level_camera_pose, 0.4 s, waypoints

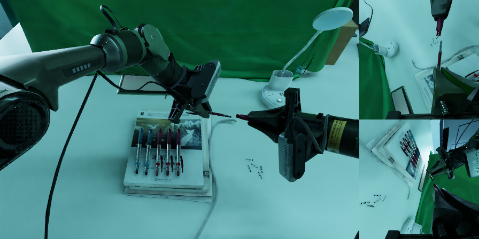R 171 331 316, -69 40 60, -24 -91 33, 10. L 78 373 379, 64 77 4, -43 40 -81, 8. Camera 518, 3 73 68, 100 -4 0
R543583329431540560476409533010 L519593345564577504457540419008

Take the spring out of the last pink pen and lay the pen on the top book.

R543582327430540559476409533000 L519593345563577505458540419000
